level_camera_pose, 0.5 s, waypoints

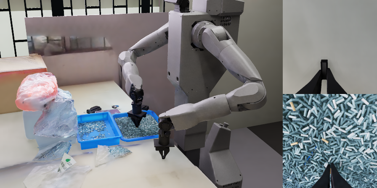R -25 855 1773, 2 100 3, 83 0 -56, 1. L 115 877 1448, 1 99 12, 100 -1 2, 8. Camera 890, 0 34 94, 100 0 0
R494714693502600503583500444001 L529719612501599512600499502008

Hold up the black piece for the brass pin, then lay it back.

R494705693510599509573499432000 L528714613500599517600499504004
